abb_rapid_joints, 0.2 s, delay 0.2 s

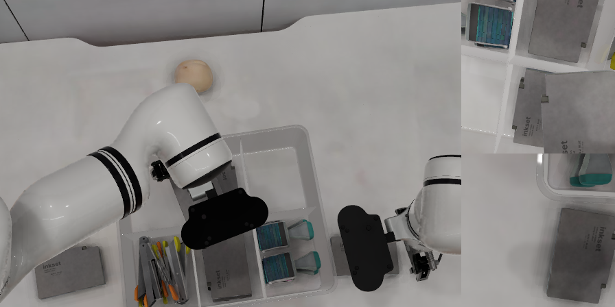R joints 72 82 4 85 79 -54 -201, 297 -214 58, 2 -14 -99, 99 11 0, 63. L joints -80 -97 154 57 -72 -63 99, 435 90 105, 26 6 -96, -28 96 -1, 59. Camera 162 54 939, 32 -3 -95, -10 -99 0
T_ROB_R: MoveAbsJ [72.4,81.8,3.6,84.7,78.9,-54.2,-200.9], vmax, fine, tool0;
T_ROB_R: g_MoveTo 62.7;
T_ROB_L: MoveAbsJ [-80.1,-97.5,154.0,57.3,-71.8,-62.8,99.1], vmax, fine, tool0;
T_ROB_L: g_MoveTo 59.3;

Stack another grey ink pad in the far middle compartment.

T_ROB_R: MoveAbsJ [72.4,81.8,3.6,84.6,78.9,-54.1,-201.0], vmax, fine, tool0;
T_ROB_R: g_MoveTo 63.0;
T_ROB_L: MoveAbsJ [-84.3,-103.4,152.6,45.5,-74.9,-59.6,117.8], vmax, fine, tool0;
T_ROB_L: g_MoveTo 44.3;
